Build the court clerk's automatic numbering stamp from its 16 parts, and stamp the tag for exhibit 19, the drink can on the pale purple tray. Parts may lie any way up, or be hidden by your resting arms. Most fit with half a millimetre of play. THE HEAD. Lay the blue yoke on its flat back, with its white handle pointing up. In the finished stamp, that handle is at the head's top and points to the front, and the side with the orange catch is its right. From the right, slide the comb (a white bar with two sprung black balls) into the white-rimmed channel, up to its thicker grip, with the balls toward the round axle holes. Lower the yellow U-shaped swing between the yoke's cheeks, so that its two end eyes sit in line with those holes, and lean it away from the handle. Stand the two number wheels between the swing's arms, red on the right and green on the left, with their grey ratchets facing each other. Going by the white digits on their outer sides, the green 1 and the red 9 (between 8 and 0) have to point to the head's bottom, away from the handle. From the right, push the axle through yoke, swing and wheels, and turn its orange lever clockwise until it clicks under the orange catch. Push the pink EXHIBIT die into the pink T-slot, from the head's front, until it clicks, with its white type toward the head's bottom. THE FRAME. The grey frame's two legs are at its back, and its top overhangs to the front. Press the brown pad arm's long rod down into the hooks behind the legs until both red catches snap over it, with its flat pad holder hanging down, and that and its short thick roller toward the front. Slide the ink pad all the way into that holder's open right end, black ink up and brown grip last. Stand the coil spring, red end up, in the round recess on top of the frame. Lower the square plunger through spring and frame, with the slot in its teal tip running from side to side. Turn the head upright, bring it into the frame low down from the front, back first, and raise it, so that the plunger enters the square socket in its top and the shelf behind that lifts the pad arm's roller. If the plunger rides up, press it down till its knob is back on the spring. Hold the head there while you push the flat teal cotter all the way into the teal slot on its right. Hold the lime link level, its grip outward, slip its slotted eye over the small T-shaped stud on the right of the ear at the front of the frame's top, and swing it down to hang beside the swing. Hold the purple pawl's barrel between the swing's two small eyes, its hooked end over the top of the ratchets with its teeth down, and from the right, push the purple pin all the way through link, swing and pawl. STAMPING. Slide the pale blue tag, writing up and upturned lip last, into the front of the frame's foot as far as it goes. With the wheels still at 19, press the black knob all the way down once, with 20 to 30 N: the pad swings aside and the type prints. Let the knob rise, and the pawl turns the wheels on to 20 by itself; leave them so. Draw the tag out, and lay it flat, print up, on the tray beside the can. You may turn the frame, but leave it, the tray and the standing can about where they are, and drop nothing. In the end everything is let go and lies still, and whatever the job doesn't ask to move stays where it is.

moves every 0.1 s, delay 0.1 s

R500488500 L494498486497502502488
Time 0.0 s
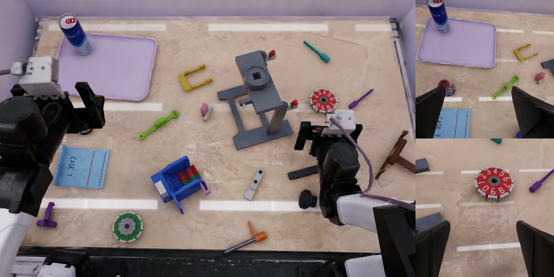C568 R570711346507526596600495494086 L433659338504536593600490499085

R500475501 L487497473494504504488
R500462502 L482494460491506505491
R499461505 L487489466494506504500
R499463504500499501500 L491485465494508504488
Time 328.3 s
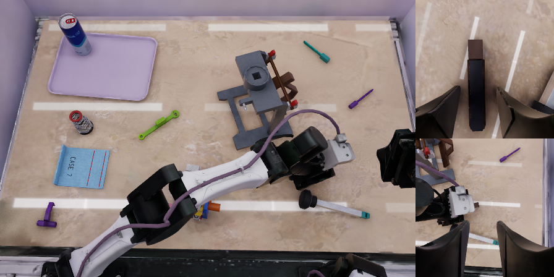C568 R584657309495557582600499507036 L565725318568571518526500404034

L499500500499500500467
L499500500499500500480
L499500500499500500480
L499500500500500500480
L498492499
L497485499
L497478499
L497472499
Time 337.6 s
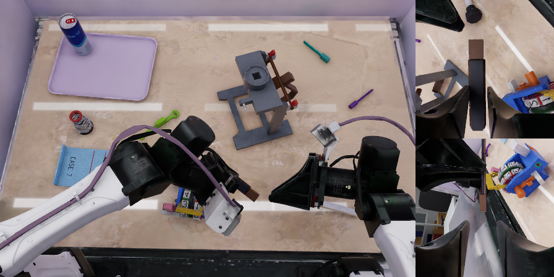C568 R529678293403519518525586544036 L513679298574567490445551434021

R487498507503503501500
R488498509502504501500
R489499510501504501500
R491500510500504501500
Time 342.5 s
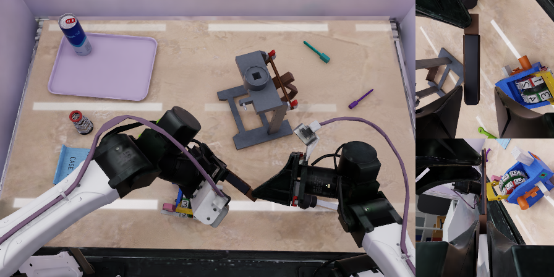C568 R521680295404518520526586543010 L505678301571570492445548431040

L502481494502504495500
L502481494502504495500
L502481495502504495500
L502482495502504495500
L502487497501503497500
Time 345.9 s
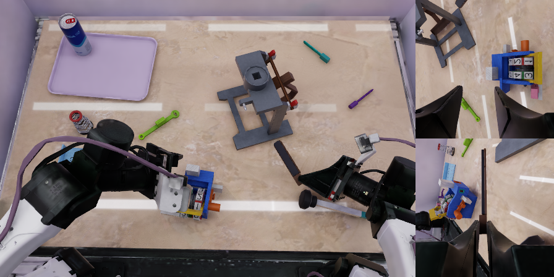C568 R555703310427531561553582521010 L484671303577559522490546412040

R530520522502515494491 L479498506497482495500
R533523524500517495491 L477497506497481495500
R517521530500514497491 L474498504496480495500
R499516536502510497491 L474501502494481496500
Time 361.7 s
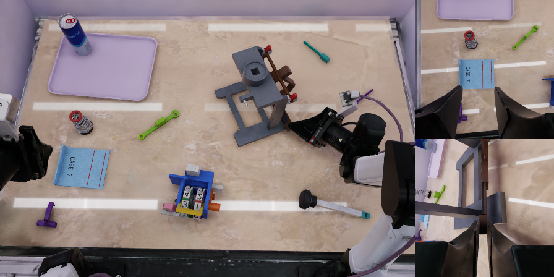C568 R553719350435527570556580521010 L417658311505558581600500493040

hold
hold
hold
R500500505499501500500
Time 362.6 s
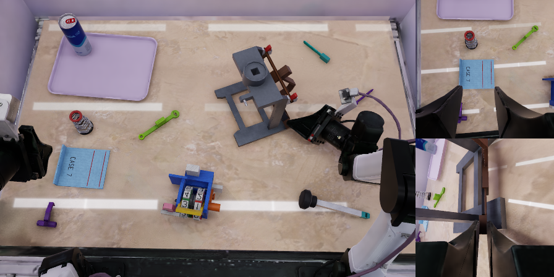C568 R552719353435527571557580522010 L417658311505558581600500493040

R498502509
R498502509498501501500
R498502509
R498500505499500500500
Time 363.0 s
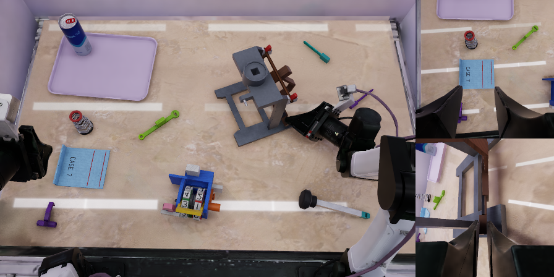C568 R551719355434527571556580522010 L417658311505558581600500493040

R498499502501499500500
R498499501
R498499501
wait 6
R500501501498501499500
R501503501497502500500
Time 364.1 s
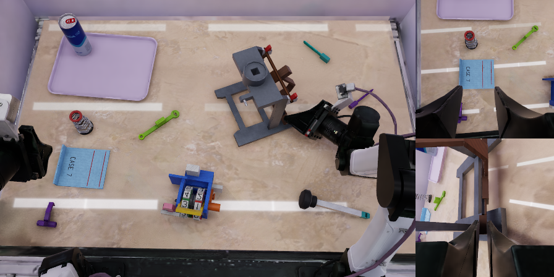C568 R551719356434526571556580522010 L417658311505558581600500493040

R501504504496502500500
R500505506495502500500
R498505509495502500500
R498505510495503500500
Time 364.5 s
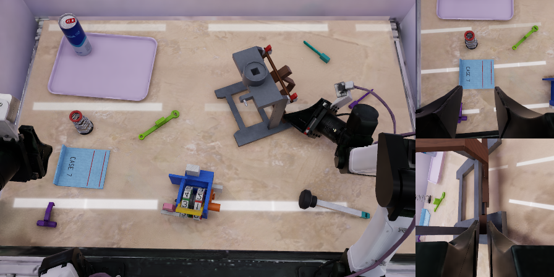C568 R550719357434527570556580522010 L417658311505558581600500493040

R500505506496503500500
R500505505496503501500
R500505505496502501500
R500504506497502501500
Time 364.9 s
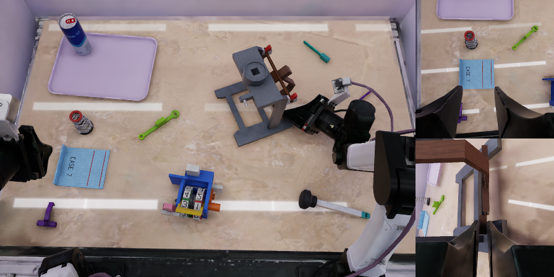C568 R549719360435527571556580521010 L417658311505558581600500493040

R500501504499500500500
R500498501501499500500
R500498501
R500498502
R500498502
R501498502
R501498502
R501498502
R501498502
R501499502
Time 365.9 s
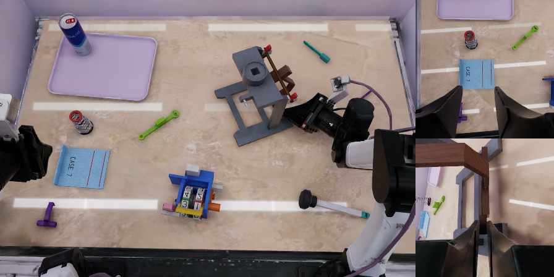C568 R549719360434527570556580522010 L417658311505558581600500493040

R501499502
R501499502
R501498502
R501498501
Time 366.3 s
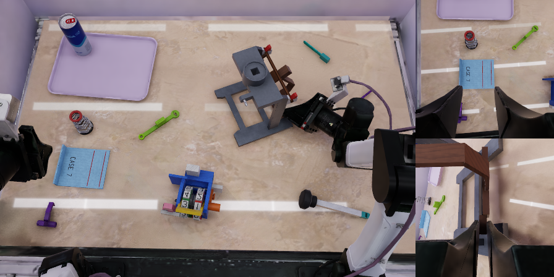C568 R548719360433527570556580522010 L417658311505558581600500493040

R501499501
hold
R500499500
R500499500500500500514
R500499500500500500512
R500500499500500500510
R498504493
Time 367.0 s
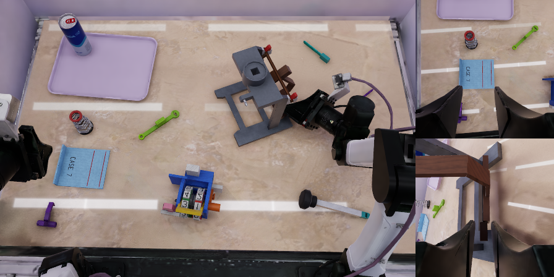C568 R549718363435526572557579523022 L417658311505558581600500493040

R497506491497498501500
R497506491497498501500
R499508488495498501500
R500509485494498501500
R502507482495498501500
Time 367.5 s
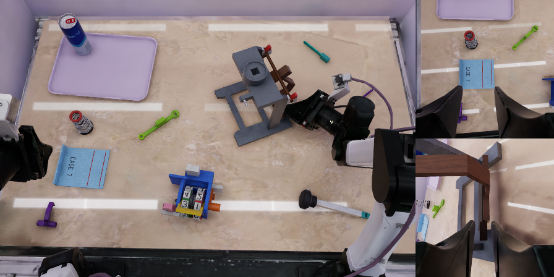C568 R549719361435527571557579522022 L417658311505558581600500493040

R504503480496497501500
R507498478497497501500
R510497477497498501500
R509496480497498500500
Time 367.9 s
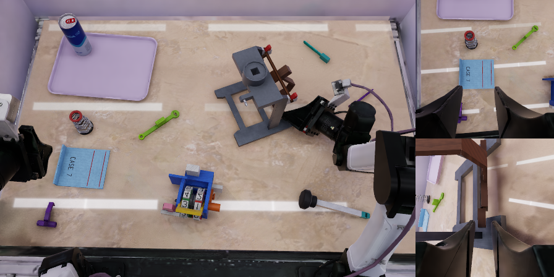C568 R550720357434528570556580521022 L417658311505558581600500493040

R511489483500499500500
R514482486503500500500
R512483489
R508487493
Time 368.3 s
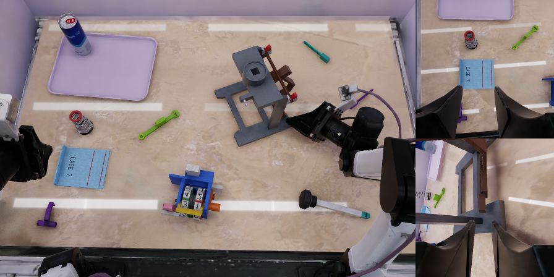C568 R554717353435527571557580521022 L417658311505558581600500493040

R502492495
R499496495
R500496495
R500496495
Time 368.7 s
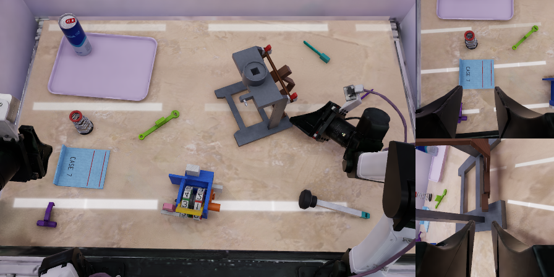C568 R555716353435527571557579522022 L417658311505558581600500493040

R500497496
R501497497
hold
hold
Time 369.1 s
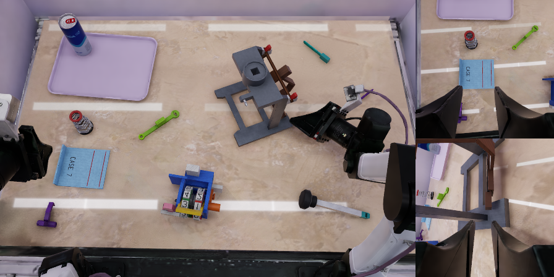C568 R554715352434526570556579523022 L417658311505558581600500493040

hold
hold
hold
hold
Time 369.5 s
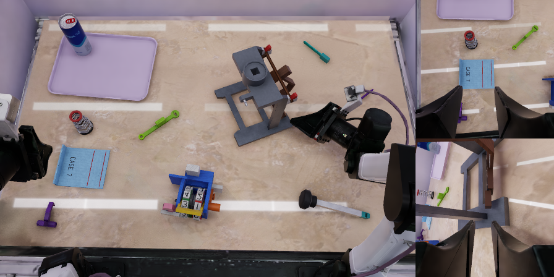C568 R555715352434526570556580523022 L417658311505558581600500493040

R503496497500502497500 L499512508504500500500
R507492494500503494500 L498524517508499500500
R511488491500504491500 L497534525512498500500
R511491495500504492500 L497518524513498500500
R512496494498505491500 L494510528516497501508
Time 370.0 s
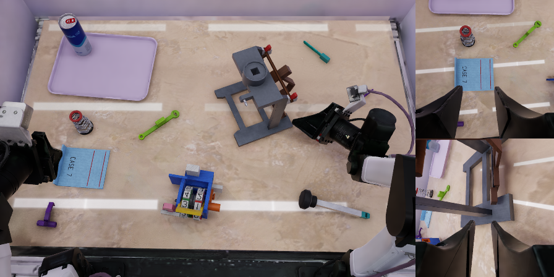C568 R556710349436528572560576525022 L418671314508557582600498492040

R512501491496506491500 L491509531517496502508
R514501488495507489500 L491520531517496502506
R515493490497506489500 L491525531515495501500
R515490492498505489500 L489521532516494502500
